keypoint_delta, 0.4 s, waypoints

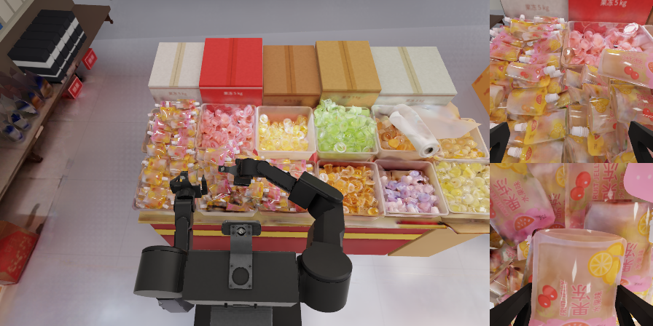R -49 1126 593, -25 91 33, 8 -32 94, 66. L -249 1083 557, 0 37 93, 100 -1 1, 99. Camera 1404, -2 87 50, 100 2 0

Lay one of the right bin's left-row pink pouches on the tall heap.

R494513496499498502498503494 L500500500495500500504500500
